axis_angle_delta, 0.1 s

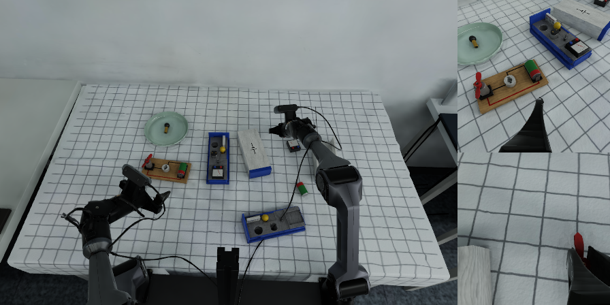R 580 -175 40, 58 9 -81, 15 -99 0, 12. L 233 247 169, 67 -41 -62, -53 -85 -2, 69. Camera -133 21 928, 55 2 -83, 5 -100 1

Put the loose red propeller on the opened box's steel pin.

right position: -1.8 2.9 4.4; rotation: 0.01 -0.12 0.99 9.9; gripper: 0.5
left position: 0.0 0.0 0.0; gripper: 7.0
